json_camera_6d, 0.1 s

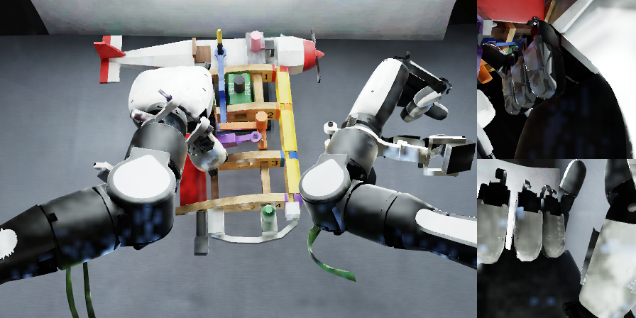R 279 -45 727, 66 27 70, -7 95 -30, 22, tips 38 96 69, 40 50 74, 25 72 4, 40 72 -9, 54 69 -26. L -32 -22 692, 71 21 67, -13 -90 42, 11, tips 31 -87 66, 31 -51 66, 17 -69 6, 31 -69 -8, 46 -70 -20. Camera 745, 0 -44 -90
{"right": {"position": [0.279, -0.045, 0.727], "rotation": [0.744, -0.154, -0.650, -0.065, 0.952, -0.300], "gripper": 0.022, "thumb": [0.038, 0.096, 0.069], "index": [0.040, 0.050, 0.074], "middle": [0.025, 0.072, 0.004], "ring": [0.040, 0.072, -0.009], "little": [0.054, 0.069, -0.026]}, "left": {"position": [-0.032, -0.022, 0.692], "rotation": [-0.688, 0.383, 0.617, -0.128, -0.900, 0.417], "gripper": 0.011, "thumb": [0.031, -0.087, 0.066], "index": [0.031, -0.051, 0.066], "middle": [0.017, -0.069, 0.006], "ring": [0.031, -0.069, -0.008], "little": [0.046, -0.070, -0.020]}}

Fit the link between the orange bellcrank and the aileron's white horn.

{"right": {"position": [0.279, -0.045, 0.727], "rotation": [0.745, -0.154, -0.650, -0.065, 0.952, -0.300], "gripper": 0.028, "thumb": [0.038, 0.095, 0.069], "index": [0.040, 0.050, 0.074], "middle": [0.025, 0.072, 0.004], "ring": [0.040, 0.072, -0.009], "little": [0.054, 0.069, -0.026]}, "left": {"position": [-0.025, -0.022, 0.692], "rotation": [-0.708, 0.375, 0.599, -0.127, -0.901, 0.414], "gripper": 0.000, "thumb": [0.031, -0.087, 0.066], "index": [0.031, -0.051, 0.066], "middle": [0.017, -0.069, 0.006], "ring": [0.031, -0.069, -0.008], "little": [0.046, -0.070, -0.020]}}
